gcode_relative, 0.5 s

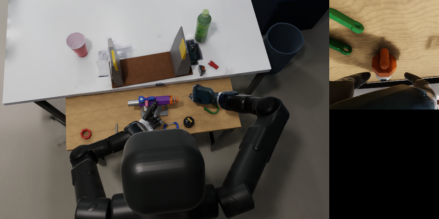R 483 -212 -1, 38 -3 -92, 11 99 1, 53, tips -20 89 158, -25 161 173, -25 101 110, -42 106 103, -57 111 98. L 432 -4 68, 86 -52 1, 3 4 -100, 53, tips 7 87 166, 3 150 184, 26 102 112, 42 102 104, 58 110 101. Camera 7 -12 1219, 32 -2 -95, -11 -99 -1

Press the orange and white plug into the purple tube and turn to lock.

T1 G91 G1 X0.0 Y0.6 Z-4.5 A0.1 B0.0 C0.1 S59.4
T2 G91 G1 X3.6 Y-2.9 Z0.0 A0.0 B0.0 C0.0 S59.3
